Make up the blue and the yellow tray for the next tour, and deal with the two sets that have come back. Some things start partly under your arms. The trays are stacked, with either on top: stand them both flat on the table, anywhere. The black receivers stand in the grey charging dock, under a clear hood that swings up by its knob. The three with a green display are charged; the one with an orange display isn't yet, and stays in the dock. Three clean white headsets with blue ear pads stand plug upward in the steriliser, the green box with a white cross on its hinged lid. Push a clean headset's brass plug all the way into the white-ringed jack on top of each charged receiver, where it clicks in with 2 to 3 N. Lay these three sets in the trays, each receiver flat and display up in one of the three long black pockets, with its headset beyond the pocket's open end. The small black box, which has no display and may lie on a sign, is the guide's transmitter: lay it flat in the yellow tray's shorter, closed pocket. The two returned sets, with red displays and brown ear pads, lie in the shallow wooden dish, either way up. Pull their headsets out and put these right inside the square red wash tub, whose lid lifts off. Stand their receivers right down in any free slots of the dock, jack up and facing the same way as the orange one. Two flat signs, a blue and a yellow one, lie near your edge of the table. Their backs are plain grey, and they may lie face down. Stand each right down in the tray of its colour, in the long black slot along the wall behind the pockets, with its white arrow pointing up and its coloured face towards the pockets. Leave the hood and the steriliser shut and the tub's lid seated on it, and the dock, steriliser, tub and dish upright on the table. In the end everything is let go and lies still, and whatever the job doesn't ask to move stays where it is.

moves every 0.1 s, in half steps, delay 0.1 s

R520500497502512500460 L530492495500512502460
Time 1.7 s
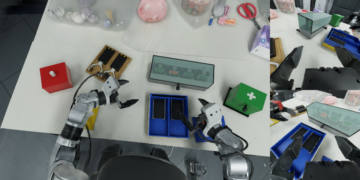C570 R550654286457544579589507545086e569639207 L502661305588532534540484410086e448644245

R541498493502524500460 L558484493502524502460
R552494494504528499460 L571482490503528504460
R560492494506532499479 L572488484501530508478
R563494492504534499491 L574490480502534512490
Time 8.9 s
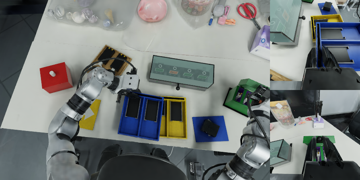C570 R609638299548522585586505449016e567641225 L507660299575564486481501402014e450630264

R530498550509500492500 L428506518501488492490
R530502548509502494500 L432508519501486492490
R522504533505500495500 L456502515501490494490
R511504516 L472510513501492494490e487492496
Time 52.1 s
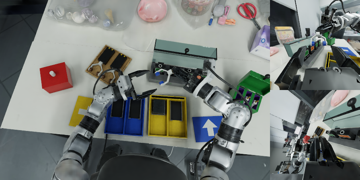C570 R534635313436525572554582519004e563635243 L520644309594486530532507405067e457645251

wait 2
L513500504502498498500
L523502506
L526502508502496498500
L517502505
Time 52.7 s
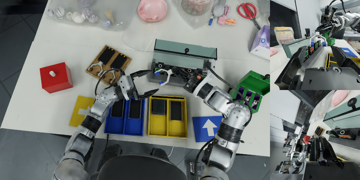C570 R534634313436525572554582520004e563635243 L522644309594485531532507405067e458645252

L515500504
L517498505
L521498507500498498500
L521500507
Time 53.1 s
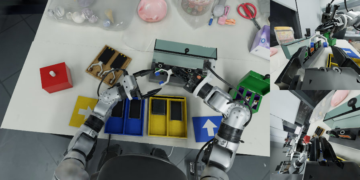C570 R534634313436525572554582520004e563635243 L524644310594485532533507406067e460645252

L521500505502496498500
L515500504
L509498503
L506498501
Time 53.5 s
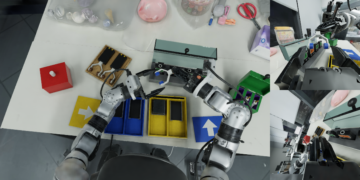C570 R534634313436525572554582520004e563635243 L527645310593484534535507407067e463645253

L506496501
L506496501
L506496499
L504498499
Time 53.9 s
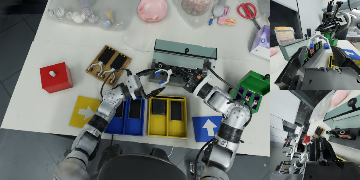C570 R534634313436525572554582520004e563635243 L527645311593484534535507407067e463645253

hold
hold
hold
L500500500500500500477
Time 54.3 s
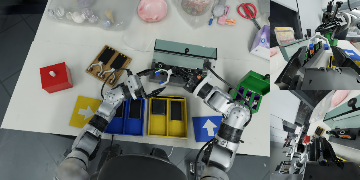C570 R534634313436525572554582520004e563635243 L527644311593484534535507407067e463645253

L500500500500500500477
L500500500500500500488
L500500500500502500492
L500500500500502500492
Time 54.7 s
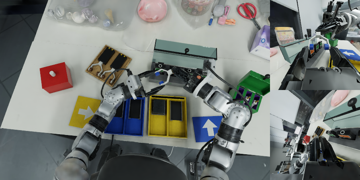C570 R534634313436525572554582520004e563635243 L527644311593484534536507407054e463645253

L500500500500500500492
hold
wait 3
R500500500500500500540
R500500500500500500540
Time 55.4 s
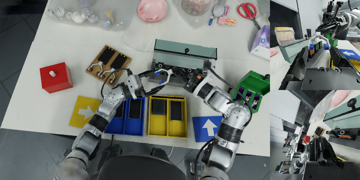C570 R534634313436525572554582520009e563635243 L527644311593484534535507407054e463645253

R500500500500500500532
R500500500500500500512
hold
hold
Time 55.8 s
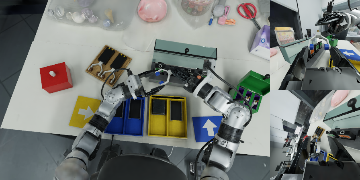C570 R534634313436525572554582520045e563635243 L527644311593484534535507407054e463645253

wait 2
R517492491 L484502511484502503490
R534482482500502498500 L469504521466502504490
R528482487502512486500 L456504527456502503490
R510488496506520473500 L458500525454502502490
